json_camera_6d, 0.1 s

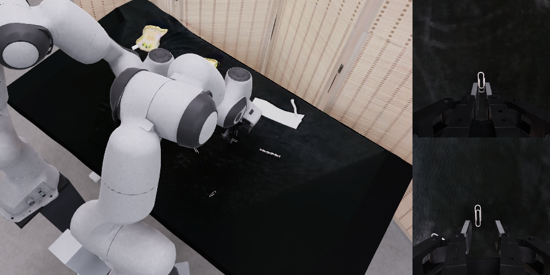R 95 -6 1307, -1 55 83, -53 70 -47, 27. L -135 -65 1327, 1 55 83, -61 66 -44, 7. Camera 1130, 0 -54 -84
{"right": {"position": [0.095, -0.006, 1.307], "rotation": [0.847, 0.447, -0.288, -0.532, 0.705, -0.470], "gripper": 0.027}, "left": {"position": [-0.135, -0.065, 1.327], "rotation": [0.794, 0.501, -0.343, -0.607, 0.664, -0.436], "gripper": 0.007}}

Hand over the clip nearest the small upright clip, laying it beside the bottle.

{"right": {"position": [0.097, -0.007, 1.320], "rotation": [0.846, 0.445, -0.293, -0.533, 0.710, -0.461], "gripper": 0.027}, "left": {"position": [-0.134, -0.062, 1.341], "rotation": [0.796, 0.508, -0.329, -0.605, 0.670, -0.431], "gripper": 0.000}}
